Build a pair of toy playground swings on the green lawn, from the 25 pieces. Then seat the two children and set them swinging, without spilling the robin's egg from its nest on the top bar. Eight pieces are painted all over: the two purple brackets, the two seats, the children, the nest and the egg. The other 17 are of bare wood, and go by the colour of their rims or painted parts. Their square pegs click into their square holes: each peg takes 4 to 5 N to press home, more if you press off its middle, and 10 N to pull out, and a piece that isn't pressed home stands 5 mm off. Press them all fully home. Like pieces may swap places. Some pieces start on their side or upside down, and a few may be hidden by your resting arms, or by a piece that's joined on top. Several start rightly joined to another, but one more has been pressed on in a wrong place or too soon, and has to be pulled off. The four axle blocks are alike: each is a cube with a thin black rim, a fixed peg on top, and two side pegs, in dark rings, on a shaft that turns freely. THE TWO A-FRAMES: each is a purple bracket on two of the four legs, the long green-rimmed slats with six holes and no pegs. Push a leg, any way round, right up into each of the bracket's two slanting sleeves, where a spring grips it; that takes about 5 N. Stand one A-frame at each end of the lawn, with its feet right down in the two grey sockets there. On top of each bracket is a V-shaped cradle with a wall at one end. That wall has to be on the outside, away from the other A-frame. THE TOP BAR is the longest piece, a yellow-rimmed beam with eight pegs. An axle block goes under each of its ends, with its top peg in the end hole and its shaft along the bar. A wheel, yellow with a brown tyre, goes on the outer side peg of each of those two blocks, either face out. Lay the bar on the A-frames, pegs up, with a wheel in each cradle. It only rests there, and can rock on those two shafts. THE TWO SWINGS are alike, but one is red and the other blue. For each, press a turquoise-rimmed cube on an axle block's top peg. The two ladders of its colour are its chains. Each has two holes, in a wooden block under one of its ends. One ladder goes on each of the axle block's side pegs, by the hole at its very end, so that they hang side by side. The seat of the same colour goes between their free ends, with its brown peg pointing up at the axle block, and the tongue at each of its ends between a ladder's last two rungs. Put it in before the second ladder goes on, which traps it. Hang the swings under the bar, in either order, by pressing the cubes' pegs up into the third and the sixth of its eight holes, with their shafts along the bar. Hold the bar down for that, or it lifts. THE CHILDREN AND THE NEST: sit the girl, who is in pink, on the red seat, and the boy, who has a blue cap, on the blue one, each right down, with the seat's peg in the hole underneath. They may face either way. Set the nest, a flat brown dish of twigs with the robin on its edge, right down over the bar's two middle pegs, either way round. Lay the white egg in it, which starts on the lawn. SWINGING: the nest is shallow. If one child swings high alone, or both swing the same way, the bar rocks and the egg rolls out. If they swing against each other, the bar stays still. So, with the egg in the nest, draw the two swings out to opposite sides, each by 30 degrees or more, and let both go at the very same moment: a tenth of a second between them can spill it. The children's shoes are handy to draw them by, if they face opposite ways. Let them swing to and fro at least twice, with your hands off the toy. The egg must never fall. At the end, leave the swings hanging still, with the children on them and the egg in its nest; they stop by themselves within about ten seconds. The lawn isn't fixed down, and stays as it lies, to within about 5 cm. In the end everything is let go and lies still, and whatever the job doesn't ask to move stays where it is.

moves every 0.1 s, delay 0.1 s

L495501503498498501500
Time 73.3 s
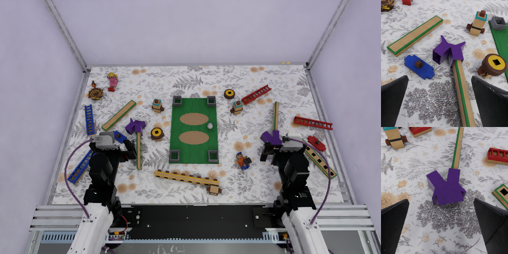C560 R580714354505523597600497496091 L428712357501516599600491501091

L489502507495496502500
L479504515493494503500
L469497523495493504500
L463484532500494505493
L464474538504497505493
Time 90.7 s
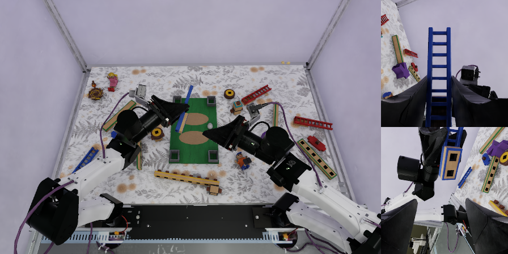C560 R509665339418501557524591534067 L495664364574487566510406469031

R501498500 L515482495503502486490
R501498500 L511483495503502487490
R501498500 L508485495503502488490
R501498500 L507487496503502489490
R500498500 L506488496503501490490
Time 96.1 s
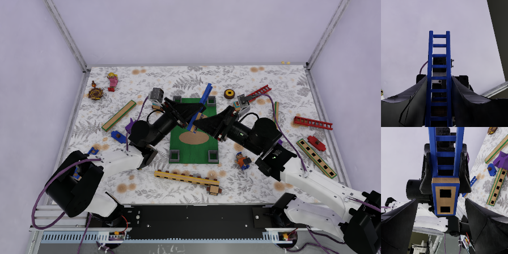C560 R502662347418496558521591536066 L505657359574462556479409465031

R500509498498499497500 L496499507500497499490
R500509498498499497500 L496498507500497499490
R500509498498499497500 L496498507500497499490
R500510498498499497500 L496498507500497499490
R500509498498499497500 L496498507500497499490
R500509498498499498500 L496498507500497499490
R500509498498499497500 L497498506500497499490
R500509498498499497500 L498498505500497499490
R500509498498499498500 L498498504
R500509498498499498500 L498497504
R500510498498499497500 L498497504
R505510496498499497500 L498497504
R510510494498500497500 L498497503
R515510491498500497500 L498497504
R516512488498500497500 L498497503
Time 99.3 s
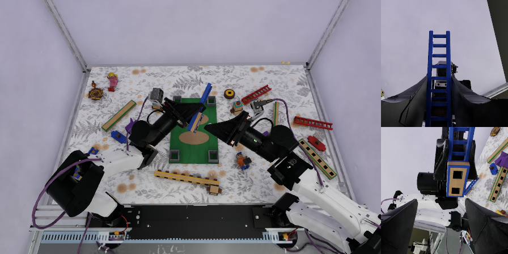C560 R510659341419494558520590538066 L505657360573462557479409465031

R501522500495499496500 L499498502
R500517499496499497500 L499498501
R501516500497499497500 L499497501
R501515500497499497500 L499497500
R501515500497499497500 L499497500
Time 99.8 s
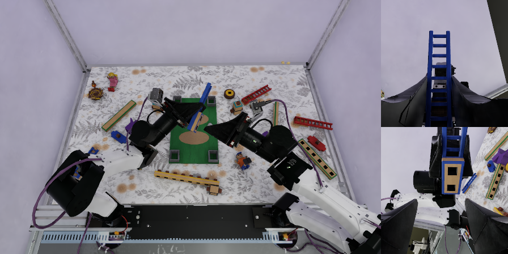C560 R510660341419495558521590537066 L505657360573462557480409465031

R500515500497499497500 L499497500
R500515499497499497500 L499497500
R500515500497500497500 L499497500
R500515500497500497500 L499497500
R500515500497500497500 L499497500
R500515500497499497500 L499497500
R500515500497499497500 L500497500
R500514499497499497500 L500498500
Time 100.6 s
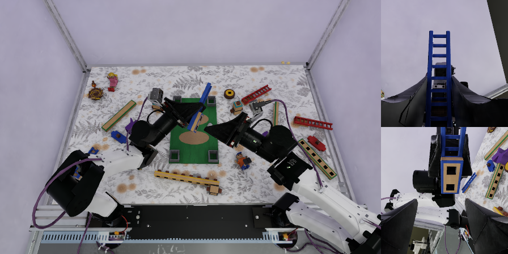C560 R510661340418496558521591537066 L505657360572462557480409465031

R500512500497500498500 L499498500
R500511500497500498500 L499498500
R501511500498500498500 L500498500
R500510500498500498500 L500498500
R500510500 L500497500
R501509500 L499498500
R500509500 L499498500
R500509499 L500498500
R500509500 L500498500
R500509500 L500498500
R501509500 L499498500
R500509499 L500498500
R500509499 L500498500
R500509500 L499498500
R500509500 L499497500
R500509500 L500498500
R500509499 L500498500
R500509499 L499498500
R500509499 L499497500
R501509500 L500498500
R501509500 L500498500
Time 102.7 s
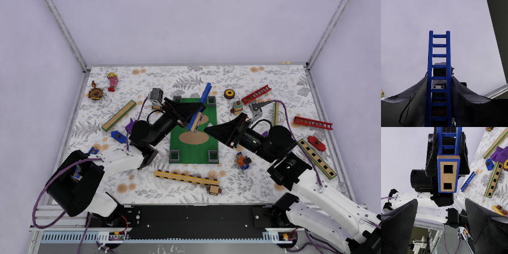C560 R510662340418497558522591536066 L505657360572462557480409465031

R500508499 L499498500
R500506500 L499498500
R500506500 L499498500
R501506500 L500498500
R496507500499502500500 L500498500
R491507500500504502500 L500498500
R485507504500508504500 L500498500
R482504507502510506500 L500498500
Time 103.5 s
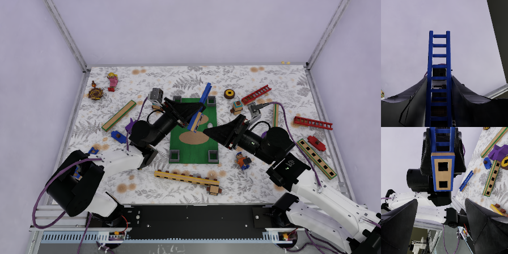C560 R508665339419498558523591534066 L505657360572462557480409465031

R487498511503512507500 L499498500
R492494516503511507500 L500498500
R496492517502509506500 L500498500
R498488515503506506500 L500498500
R496488511502504505500 L500498500
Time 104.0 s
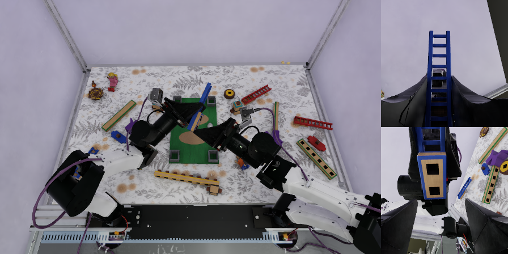C560 R503668343424497565524591533066 L505657360572462557480409465031

R495487510502502504500 L500498500
R497486508502502504500 L499498500
R496483507502502505500 L499498500
R495480506503501506500 L500498500
R496480506503501505500 L500498500
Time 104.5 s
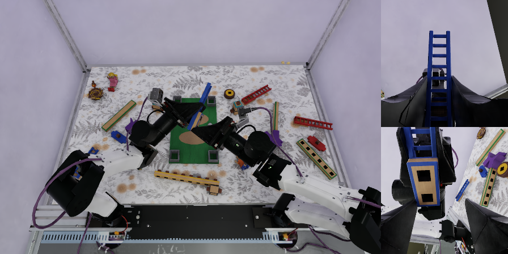C560 R501669345425498566525591532066 L505657360572462557480409465031

R498481505503501505500 L500498500
R499480503503501505500 L500498500
R499481502503501505500 L500498500
R499482502503501505500 L500498500
R499482503503501505500 L500498500
R500482503503501505500 L500498500
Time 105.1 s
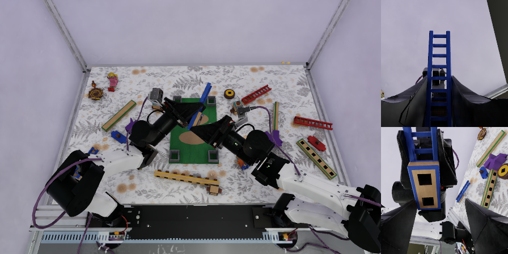C560 R500669346425497566525591532066 L505657360572462557480409465031

R500483503502501505500
R500483503502501504500
R499483502502501504500
R499483502502501504500
R499484502502501504500
R500485503502501504500
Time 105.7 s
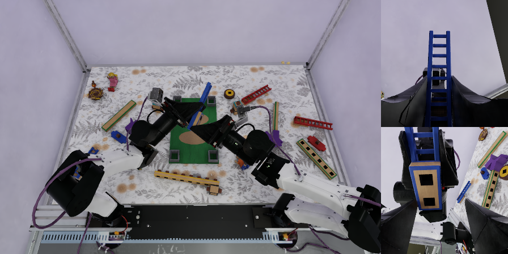C560 R500668346425496566524591533066 L505657360572461557479409465031

R500485503502501504500
R500485503502501504500
R499485502502501504500
R499485502502501504500
R500486502502501504500
R500488503501501504500
R500488503501501503500
R500489502501501503500
R499489502501501503500
R500490502501501503500
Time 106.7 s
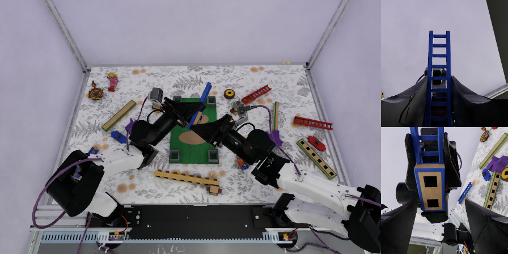C560 R500667346425495566524591533066 L505657360572461557479409465031

R500490502501501503500
R500490502501501503500
R500490502501501503500
R500490502501501503500
R500490502501501503500
R500490502501501503500
R500490502501501503500
R500491502501501503500
R500493502
R500496501
hold
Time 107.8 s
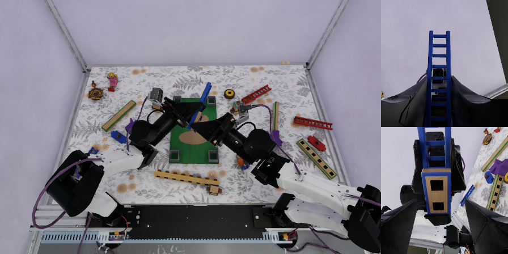C560 R500665346426493567522591534066 L505657360572461557479409465031

hold
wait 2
R500499501500500500460
R501499501500500500460
R501500501500500500460
R500501500500500500469
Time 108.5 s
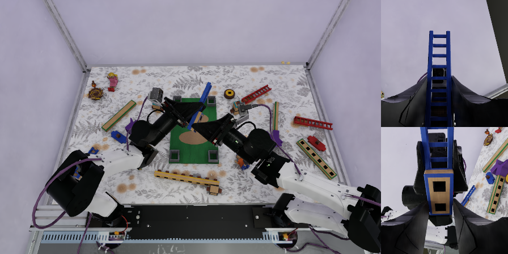C560 R500664346426492567521592534031 L505657360572461557480409464031

R499501499500499500469
R499501499500499500469
L499499500500500500522
L500500500500500500522
L500500499500500500521
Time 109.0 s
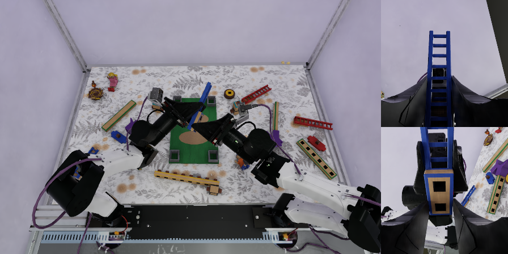C560 R500664347426493567522592534031 L505657360572461557480409464050

hold
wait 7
L494504496
L489507492
R502503500498500496490 L479513484
R503504501497500493490 L471520478
